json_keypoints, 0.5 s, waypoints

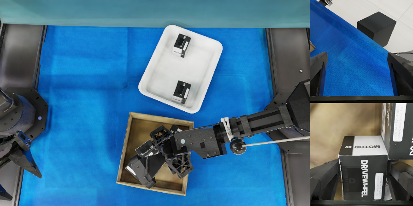R -112 -39 42, -4 7 -100, 81 58 1, 48. L -198 298 246, -63 -54 -56, -65 76 -1, 70. Camera -161 6 800, 28 0 -96, 2 -100 1
{"right": {"points": [-107.3, -47.5, 162.0, -139.7, -58.6, 42.1, -84.4, -19.0, 42.7]}, "left": {"points": [-122.5, 362.7, 312.9, -227.1, 331.9, 245.4, -168.6, 263.2, 246.4]}}

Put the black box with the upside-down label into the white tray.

{"right": {"points": [-106.9, -47.5, 167.1, -137.0, -58.6, 47.2, -85.3, -21.8, 47.6]}, "left": {"points": [-123.5, 363.4, 313.6, -227.6, 332.7, 245.4, -169.0, 264.1, 246.5]}}
